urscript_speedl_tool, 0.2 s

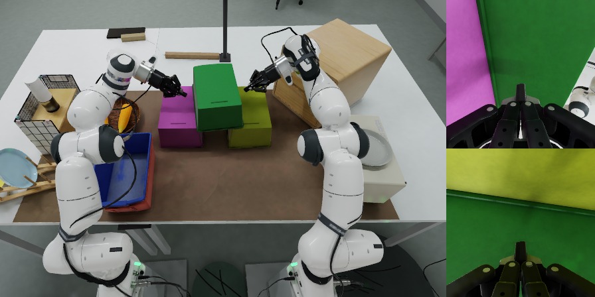R 115 855 921, -81 57 -14, 24 11 -97, 1. L -176 851 881, 86 45 -23, 48 -87 11, 0. Camera 1078, 0 83 56, 100 0 0

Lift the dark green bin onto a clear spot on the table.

speedl(in_tool([0.002, -0.001, -0.002, 0.01, -0.02, -0.01]), a=5) # right
rq_move(254) # right
speedl(in_tool([-0.001, 0.001, 0.003, -0.01, -0.01, 0.00]), a=5) # left
rq_move(255) # left
